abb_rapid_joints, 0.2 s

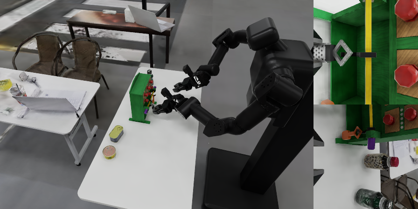R joints -54 -54 99 -115 -84 -11 -62, 473 -175 129, 82 -2 -57, -2 -100 0, 35. L joints -26 4 -47 -69 45 20 47, 573 -3 53, 82 2 -57, 2 -100 0, 28. Camera 330 950 1042, 17 -70 -69, -97 -24 0
T_ROB_R: MoveAbsJ [-54.4,-54.4,99.1,-115.0,-84.2,-10.6,-61.6], vmax, fine, tool0;
T_ROB_R: g_MoveTo 34.6;
T_ROB_L: MoveAbsJ [-26.4,3.7,-47.5,-69.4,45.4,19.8,47.0], vmax, fine, tool0;
T_ROB_L: g_MoveTo 27.7;

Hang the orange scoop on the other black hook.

T_ROB_R: g_MoveTo 35.3;
T_ROB_L: MoveAbsJ [-28.3,3.8,-50.0,-66.6,47.8,17.3,46.6], vmax, fine, tool0;
T_ROB_L: g_MoveTo 0.0;
